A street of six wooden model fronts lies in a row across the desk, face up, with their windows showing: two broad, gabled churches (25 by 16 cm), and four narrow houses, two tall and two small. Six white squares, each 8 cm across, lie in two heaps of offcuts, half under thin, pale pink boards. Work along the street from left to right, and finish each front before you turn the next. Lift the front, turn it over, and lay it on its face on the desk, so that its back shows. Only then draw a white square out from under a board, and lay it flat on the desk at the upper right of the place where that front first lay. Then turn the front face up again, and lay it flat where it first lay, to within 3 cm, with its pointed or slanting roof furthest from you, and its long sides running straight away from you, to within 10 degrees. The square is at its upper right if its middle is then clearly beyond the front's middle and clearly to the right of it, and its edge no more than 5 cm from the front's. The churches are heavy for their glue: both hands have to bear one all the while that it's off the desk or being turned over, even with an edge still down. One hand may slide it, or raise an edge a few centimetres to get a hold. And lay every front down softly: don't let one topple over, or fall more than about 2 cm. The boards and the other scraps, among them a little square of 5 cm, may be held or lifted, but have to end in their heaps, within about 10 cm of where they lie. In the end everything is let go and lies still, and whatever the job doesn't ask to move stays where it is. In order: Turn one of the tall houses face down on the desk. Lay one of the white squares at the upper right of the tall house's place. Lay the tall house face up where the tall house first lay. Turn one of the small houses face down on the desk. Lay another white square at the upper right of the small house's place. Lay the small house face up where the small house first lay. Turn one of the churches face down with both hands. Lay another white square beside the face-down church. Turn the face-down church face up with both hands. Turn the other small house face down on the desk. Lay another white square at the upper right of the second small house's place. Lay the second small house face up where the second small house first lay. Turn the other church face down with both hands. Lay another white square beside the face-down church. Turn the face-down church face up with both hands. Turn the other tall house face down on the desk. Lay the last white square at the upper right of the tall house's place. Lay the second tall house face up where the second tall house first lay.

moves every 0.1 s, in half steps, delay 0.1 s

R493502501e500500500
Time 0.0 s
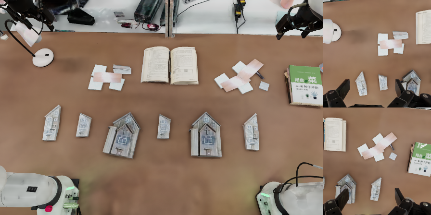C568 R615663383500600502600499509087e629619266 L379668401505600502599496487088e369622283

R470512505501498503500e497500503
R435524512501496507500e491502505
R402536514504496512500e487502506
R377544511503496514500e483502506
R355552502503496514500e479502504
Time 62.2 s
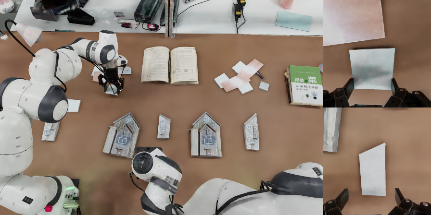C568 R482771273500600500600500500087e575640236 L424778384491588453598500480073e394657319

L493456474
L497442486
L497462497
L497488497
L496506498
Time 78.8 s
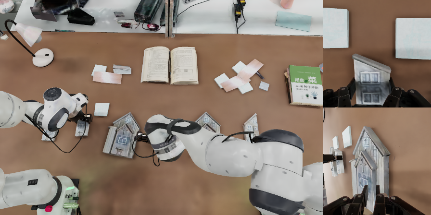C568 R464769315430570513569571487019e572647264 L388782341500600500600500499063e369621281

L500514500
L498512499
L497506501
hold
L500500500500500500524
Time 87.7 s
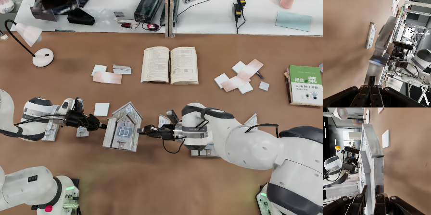C568 R469748320404527511527596496019e582637264 L430747324596524483528407524000e363623285

R493448501506496539500 L524460495496490466500
R489462500504498538500 L521476496496492466500
R483480500483500526500 L517494494477496482500
R481490499462500513500 L517496494460500497500
R480486503437500507500 L517494496437504507500
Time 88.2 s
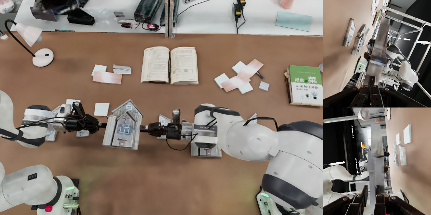C568 R471740320400501509500599488019e582638268 L432740324600500492503408538000e357627291

R480484501416500509500 L516492493415502507500
R480492501412500510500 L516496492409502506500
R480490503414500510500e513502527 L516494492411502507500
R481490503414500510500e512502529 L516494492412504505500
R483488506413500512500 L517494490412504505500
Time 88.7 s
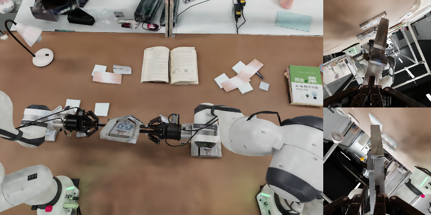C568 R471740320400502509493560420019e584637271 L432740324600501492508464593000e358626291

R481490503412500510500 L516494492411502507500
R478494500412500510500 L516492492411502507500
R480494503412500510500 L516492492411502507500
R482494501412500510500 L518490492410504504500
R480494501414500510500 L517492494410504504500
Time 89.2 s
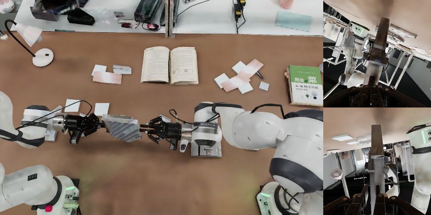C568 R471740321400501510491477403019e587637276 L432739324600501492507548588000e358626290

R479494498414500510500 L517492496412502505500
R479496498412500510500 L517492496411502507500
R479494498412498510500 L517492496411502507500
R479492498412498510500 L517492496411504507500
R480494496412498510500 L517492496411502507500
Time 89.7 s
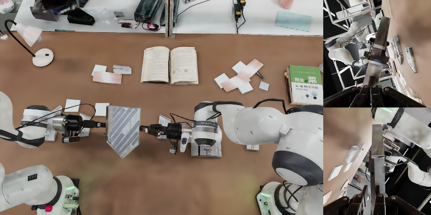C568 R471741321400501510495411455019e589638280 L432739324600501492501598520000e358626290

R480494496432500507500 L517494496431502505500
R479492498452500506500 L517494496450502501500
R479502498475500488500 L516504493476506516500
R479512498495498470500 L515514491497510529500
R473528498498496462500 L507536488502512538500
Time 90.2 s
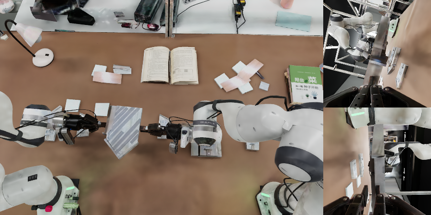C568 R471744320401509510491400502019e591638282 L432740324599508490490596474000e360625288

R468540494496494466500 L503554482501508535500
R465564497497494471500 L500572483501506529500
R466564499500494474500 L503566486501506524500
R468544500499494480500 L505552489499506519500
R468544498498494478500 L505554489500506522500
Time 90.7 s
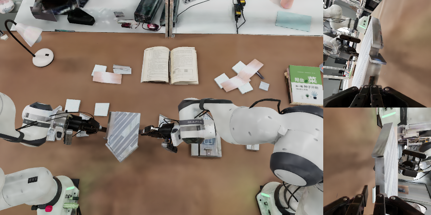C568 R469759319408540505460408502019e587640280 L428756322592537486460589477000e365621282

R466548499499494476500 L504558491498506525500
R468542498499496480500 L506550490498504521500
R468534498500496478500 L506542491500504522500
R470530501500496474500 L507542494500506526500
R472532500499498465500 L509542495499508534500
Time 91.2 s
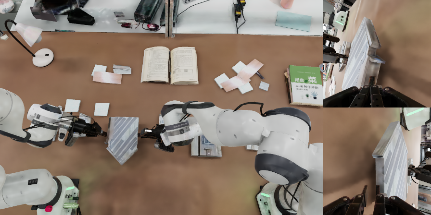C568 R467773319421561501439421501019e579647281 L425771320580558483440577479000e367623285

R476528497498498467500 L511530494497510533500
R478512500498498484500 L514516497497506518500
R480504501 L516508498
R480500501 L516506498499500493500
R480496503 L514506502
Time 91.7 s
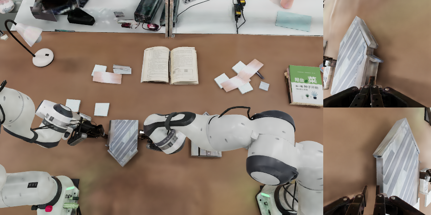C568 R467781319435576500424435500019e575653281 L423779319566572480425563482000e372623285

R487492499 L511500500
R494490500 L504496500
R502488501 L496494498
R508490501 L489494500
R514482502 L483484500
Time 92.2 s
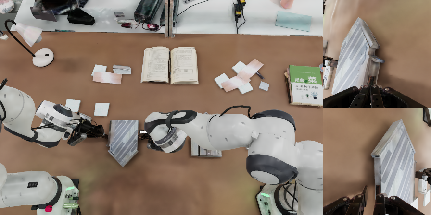C568 R467780319433575500425433500019e575652282 L423779320567571479426564482000e371623286

R517478500 L481476499
R511454500 L486454497500500500540
R507440499 L490440498500500500540
R505460498 L493460497499500502540
R505490498 L495490496499502502540
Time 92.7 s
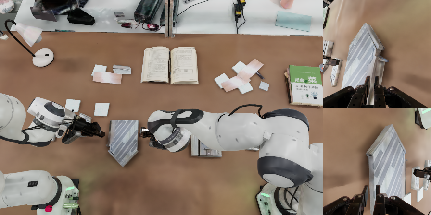C568 R470770319433574500426433500019e580646280 L420769320567571480426565482018e371619276

R502512501 L500508496498502499540
R496502505 L499504502500500500540
R494496504 L497500501500500500540
L498500499500500500538
L498500499500500500529
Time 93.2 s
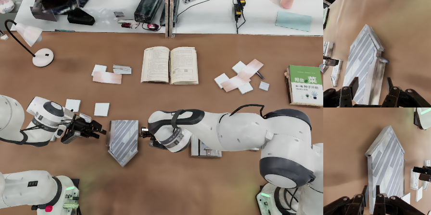C568 R470770319433574500426433500019e580645279 L420769320567571479426565482063e371619274

L498500499500500500520
L498500499500500500511
hold
hold
hold
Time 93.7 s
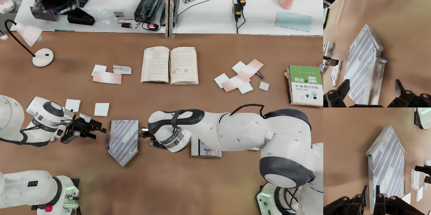C568 R470770319433574500426433500019e580645279 L420769319567571479426565482088e371619274

L501498503e500500500
L503498508504506500500e500500504
L506496517510512497500e498502510
L508496527514518497500e498504516
L508496533517524494500e497506524
L509496542520528493500e496508531
L510496549525532493500e495510533
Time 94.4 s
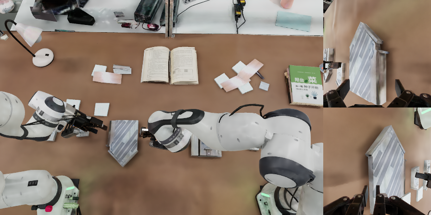C568 R470770319433574500426433500019e580645279 L421768326566572478427568503088e371619276

L510496556528538494500e497512533
L510494560531542493500e498512536
L508494566533546492500e499516540
L506496571536548491500e498518542
L504498575538550492500e499520545
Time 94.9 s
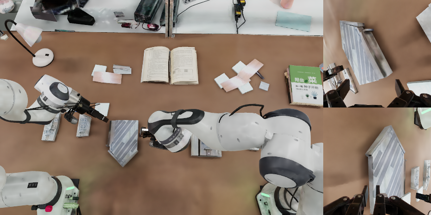C568 R470770319433574500426433500019e580645280 L423765341561575475442564551088e370622284

L503498579538554492500e501522546
L499500582539556494500e501524546
L495502587539558494500e502526548
L493504588539560494500e503528546
L490504589538562496500e505530547
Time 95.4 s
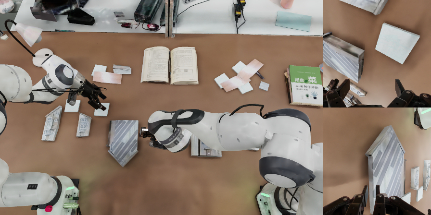C568 R470770319433574500426433500019e580645280 L422764363552581474486538591088e370628294

L487504590538562498500e506530543
L486504589538562498500e507530542
L483506590537562500500e507532542
L479508589533562503500e509534541
L477506588533562505500e510536539
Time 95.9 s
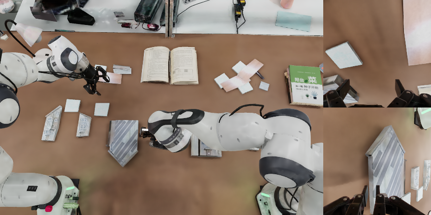C568 R470770319433574500426433500019e580645280 L417765386539590478543503590088e372635305

L478506586530562506500e511536537
L475506583527560507500e510536534
L474504580525558508500e512536535
L476502576522556509500e511536530
L478502571520554510500e512534529
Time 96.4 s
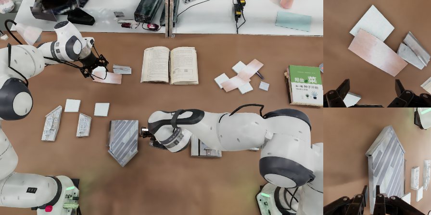C568 R470770319433574500426433500019e580645280 L409765408522597487586487549088e374643313

L479502567517550511500e513534527
L479502563515546510500e512532524
L481500557513542512500e511528520
L484500550511536511500e510526517
L489500543509532510500e509524515
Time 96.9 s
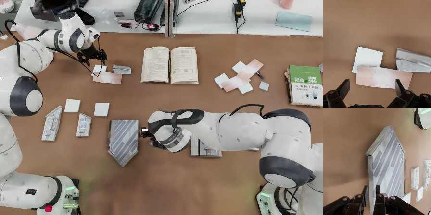C568 R470770319433574500426433500019e580645280 L402764424507600495600493505088e376650319

L490500535507526509500e508518512
L492500529506520507500e507516509
L496500520505516504500e506512507
L502502512501508503500e502508505
L504504506e503506503
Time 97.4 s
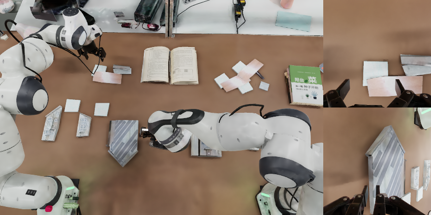C568 R470770319433574500426433500019e580645280 L399763431500600500599500485088e378654321

L507504503
L506504502
L506502500
L506504500
L506504500
hold
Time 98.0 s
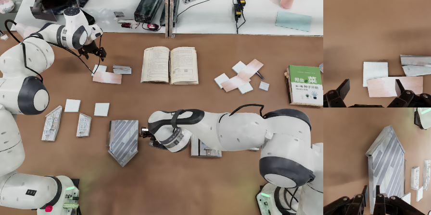C568 R470770319433574500426433500019e580645280 L400764432500600499599500485088e378655322

hold
hold
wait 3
L500520500
L500540500
L502554501502502501500
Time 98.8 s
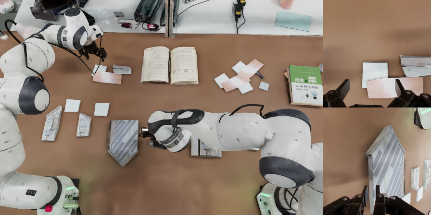C568 R470770319433574500426433500019e580645280 L400766432500600499599500485088e378656322

L502550501
L500544500
L498546499
L499542502
L501536503
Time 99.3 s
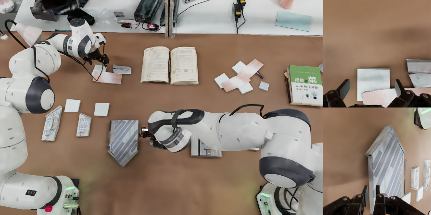C568 R470770319433574500426433500019e580645280 L400780431500600500599500484088e379661325

L499524502
L499520502
L499514502
L499510502
L500504500
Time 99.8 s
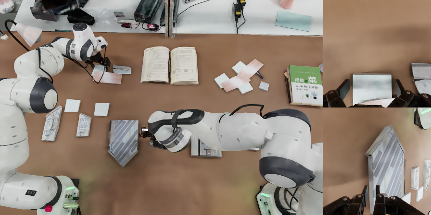C568 R470770319433574500426433500019e580645280 L400786432500600500599500484088e379665327

L499502502
L499500502500500500460
L497500501500500500460
L498500499500500500460
L500500500500500500460
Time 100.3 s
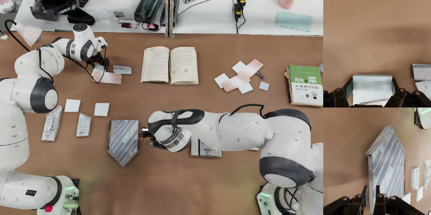C568 R470770319433574500426433500019e580645280 L400786432500600500599500484074e379665327

L501492498510500497460
L500484500521500496460
L498474495533500494490
L498472495536500495490
L500476500537500493490
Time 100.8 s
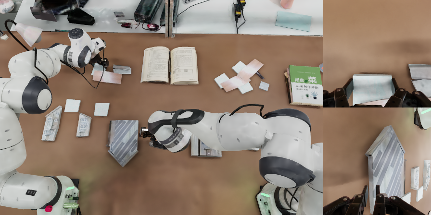C568 R470770319433574500426433500019e580645280 L400783433503598518599500484073e378657323

L501480507537500493490
L502482522535500495490
L504482532529500497490
L507490546515500500490
L509498553
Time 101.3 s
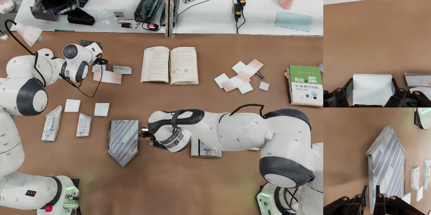C568 R470770319433574500426433500019e580645280 L401778438508589546599500483073e379652320

L504500538
L504488527
L505476526
L503456525
L501446513
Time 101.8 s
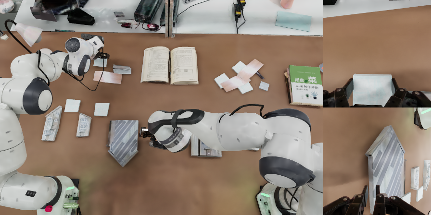C568 R470770319433574500426433500019e580645280 L403774448507588547599501483073e379656322

L500466500
L500490496
L502508496
hold
L500496500
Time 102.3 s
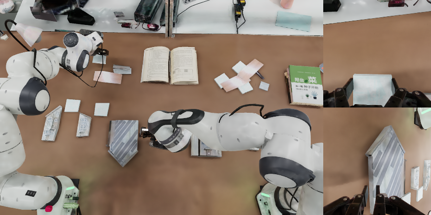C568 R470770319433574500426433500019e580645280 L403769448507588546599501483073e379654321

hold
hold
hold
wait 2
L515500480496490494490
L527502461491480490490
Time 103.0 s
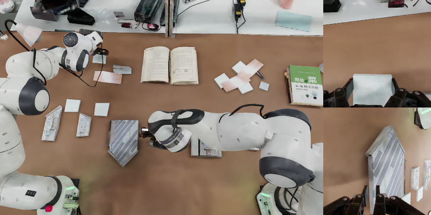C568 R470770319433574500426433500019e580645280 L403769448508589546599499485073e379653321

L535500450491478490490
L532500453492476493490
L528502453492476493490
L528502453490476492490
L527500455490476492490
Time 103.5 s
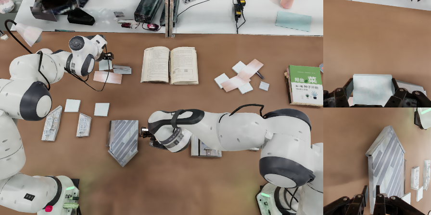C568 R470770319433574500426433500019e580645280 L412769435507591540599489507073e385648315

L527500455491476494490
L531502454491476494490
L532502453492476493490
L527500455492476493490
L524500456491476494490
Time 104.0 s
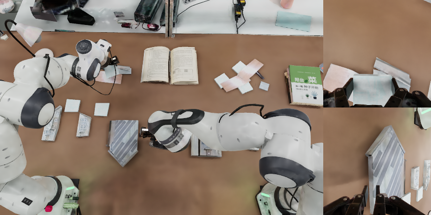C568 R470770319433574500426433500019e580645280 L421770423506594533594483530073e391643310

L529500456491476494490
L531500454493476495490
L528502453493476495490
L530500454491474494490
L528500457491474496490
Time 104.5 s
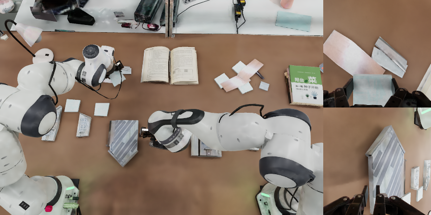C568 R470770319433574500426433500019e580645280 L429770410505596527584481552073e395640304

L528500457493476497490
L531500456493476497490
L530500454493474497490
L529500456493474497490
L529500456493476497490
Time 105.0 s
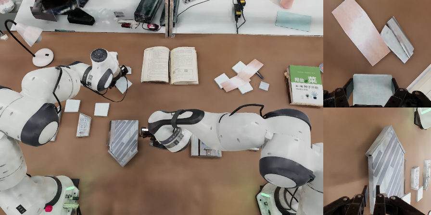C568 R470770319433574500426433500019e580645280 L437771398503598520568483571073e400637298

L529502456493476497490
L528500457493474497490
L529500456494474498490
L529500456494474500490
L529500456494474500490
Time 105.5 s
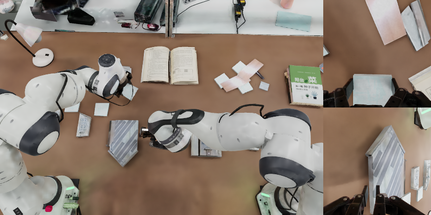C568 R470770319433574500426433500019e580645280 L445772386503599513549487586073e403635293

L531498456492474499490
L529500456492474499490
L528500457494476500490
L531500456493476501490
L531500456493474501490
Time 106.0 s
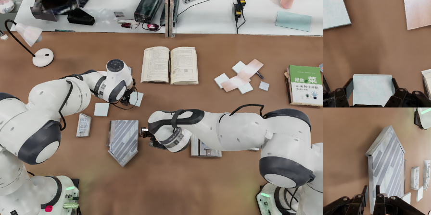C568 R470770319433574500426433500019e580645280 L454772373501600506527494596074e406634288

L530506458493474501490
L527512459496474500490
L521530470497482501490
L516544481497488501490
L508550497499492502490
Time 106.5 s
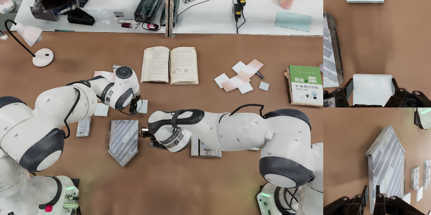C568 R470770319433574500426433500019e580645280 L461776362500600500507500600074e409635286

L504542506
L503528508
L502522505
L502516505
L502512505
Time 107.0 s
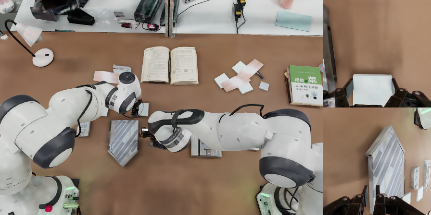C568 R470770319433574500426433500019e580645280 L461785361499600500505501600074e414639288

L502506505
L502502505
L502502505501500498514
L502502505501500498514
L501502503500500500514
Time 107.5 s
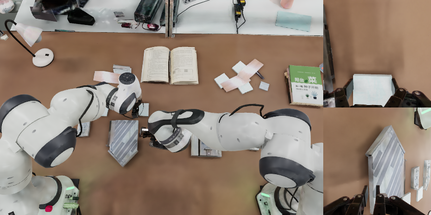C568 R470770319433574500426433500019e580645280 L461786362500600500505500600077e414640289

L502500501500500500507
L500454500
L497410501
L495424496
L494478493
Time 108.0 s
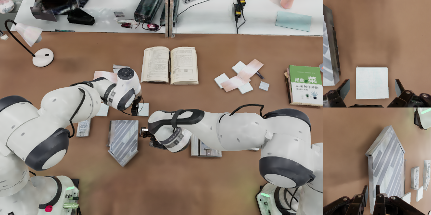C568 R470770319433574500426433500019e580645280 L462775362501600500505500600087e411636286

L496520498
L504508502
L502492501
L498496499
hold
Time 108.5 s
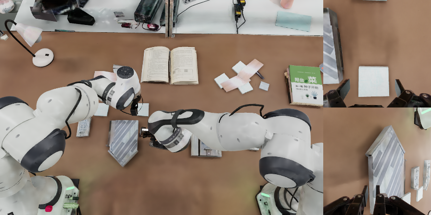C568 R470770319433574500426433500019e580645280 L461775362500600500505500600087e409634285

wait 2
L486496498498492499500e493494497
L449486492493470497500e473480493
L401472479484442491500e441460485
L368462459476420486500e410446477
L358462434467406480500e391442465
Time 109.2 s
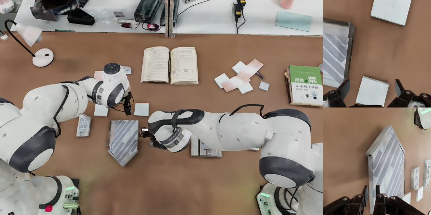C568 R470770319433574500426433500019e580645280 L447771359506600492472509596087e401630283

L373466408460398475500e382448455
L401468389456396469500e378456444
L430470379453400468500e379466436
L460472387453412468500e392480437
L490474403456428469500e410492444
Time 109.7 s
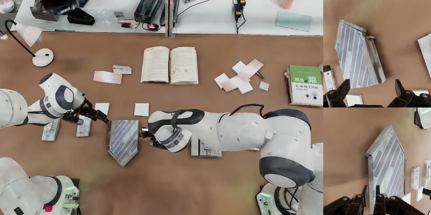C568 R470770319433574500426433500019e580645280 L419763333547585477417551522087e371618271

L507478423463444474500e429498456
L505486455481468484500e456500469
L503494488494490493500e485500490
L504498502
L503500503
